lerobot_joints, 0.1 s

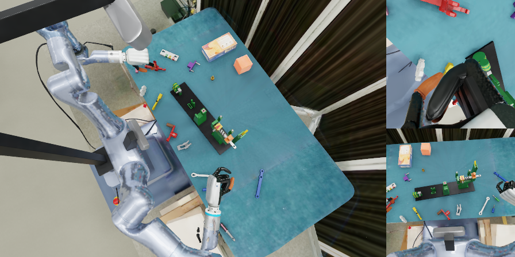R joints 23 -60 -11 -80 58 -105 -250, 328 -301 274, 76 9 -64, 7 97 22, 16, tips -34 96 110, -57 111 138, -43 77 79, -57 76 66, -73 78 56. L joints -9 -57 7 -92 104 80 10, 263 362 135, 9 -42 -90, 89 -38 27, 23, tips 13 95 118, 35 121 141, 30 83 80, 44 81 69, 59 84 56. Camera 197 -224 1051, 12 20 -97, 87 -50 0
{"right_j1.pos": 22.7, "right_j2.pos": -59.7, "right_j3.pos": -11.3, "right_j4.pos": -79.6, "right_j5.pos": 58.2, "right_j6.pos": -105.3, "right_j7.pos": -249.9, "right_grip.pos": 16, "right_thumb_x.pos": -34.2, "right_thumb_y.pos": 95.9, "right_thumb_z.pos": 110.3, "right_index_x.pos": -57.5, "right_index_y.pos": 110.9, "right_index_z.pos": 137.5, "right_middle_x.pos": -42.6, "right_middle_y.pos": 77.0, "right_middle_z.pos": 78.7, "right_ring_x.pos": -56.9, "right_ring_y.pos": 76.2, "right_ring_z.pos": 66.1, "right_little_x.pos": -72.6, "right_little_y.pos": 78.1, "right_little_z.pos": 56.4, "left_j1.pos": -9.1, "left_j2.pos": -57.5, "left_j3.pos": 7.0, "left_j4.pos": -92.3, "left_j5.pos": 104.4, "left_j6.pos": 79.6, "left_j7.pos": 9.6, "left_grip.pos": 23, "left_thumb_x.pos": 12.8, "left_thumb_y.pos": 94.6, "left_thumb_z.pos": 118.4, "left_index_x.pos": 34.8, "left_index_y.pos": 120.9, "left_index_z.pos": 140.7, "left_middle_x.pos": 30.0, "left_middle_y.pos": 83.5, "left_middle_z.pos": 79.7, "left_ring_x.pos": 44.4, "left_ring_y.pos": 81.4, "left_ring_z.pos": 69.3, "left_little_x.pos": 58.5, "left_little_y.pos": 84.3, "left_little_z.pos": 56.3}

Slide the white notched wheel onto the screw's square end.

{"right_j1.pos": 18.7, "right_j2.pos": -58.0, "right_j3.pos": -8.3, "right_j4.pos": -78.7, "right_j5.pos": 56.8, "right_j6.pos": -106.6, "right_j7.pos": -245.6, "right_grip.pos": 22, "right_thumb_x.pos": -34.2, "right_thumb_y.pos": 95.9, "right_thumb_z.pos": 110.2, "right_index_x.pos": -57.4, "right_index_y.pos": 110.4, "right_index_z.pos": 137.4, "right_middle_x.pos": -42.6, "right_middle_y.pos": 77.1, "right_middle_z.pos": 78.7, "right_ring_x.pos": -56.9, "right_ring_y.pos": 76.2, "right_ring_z.pos": 66.1, "right_little_x.pos": -72.5, "right_little_y.pos": 78.1, "right_little_z.pos": 56.4, "left_j1.pos": -10.0, "left_j2.pos": -56.7, "left_j3.pos": 8.0, "left_j4.pos": -92.3, "left_j5.pos": 106.1, "left_j6.pos": 78.3, "left_j7.pos": 11.6, "left_grip.pos": 21, "left_thumb_x.pos": 12.8, "left_thumb_y.pos": 94.6, "left_thumb_z.pos": 118.4, "left_index_x.pos": 34.8, "left_index_y.pos": 120.9, "left_index_z.pos": 140.7, "left_middle_x.pos": 30.0, "left_middle_y.pos": 83.5, "left_middle_z.pos": 79.7, "left_ring_x.pos": 44.4, "left_ring_y.pos": 81.4, "left_ring_z.pos": 69.2, "left_little_x.pos": 58.5, "left_little_y.pos": 84.3, "left_little_z.pos": 56.3}
